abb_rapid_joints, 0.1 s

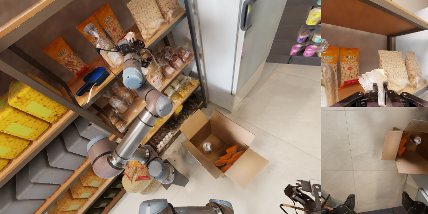R joints 45 -127 109 -93 -71 -42, 369 -317 1105, 48 -1 -88, -1 100 -2, 88. L joints 84 -103 84 -162 -31 182, 440 580 1489, 59 81 0, 81 -59 0, 12. Camera 165 -101 1802, 18 60 -78, 67 -65 -35
T_ROB_R: MoveAbsJ [44.6,-127.2,109.5,-93.3,-70.6,-42.0], vmax, fine, tool0;
T_ROB_R: g_MoveTo 87.6;
T_ROB_L: MoveAbsJ [84.3,-103.2,84.1,-161.9,-30.9,181.7], vmax, fine, tool0;
T_ROB_L: g_MoveTo 12.3;

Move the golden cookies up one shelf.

T_ROB_L: MoveAbsJ [81.1,-96.1,65.1,-150.3,-23.2,182.1], vmax, fine, tool0;
T_ROB_L: g_MoveTo 11.7;
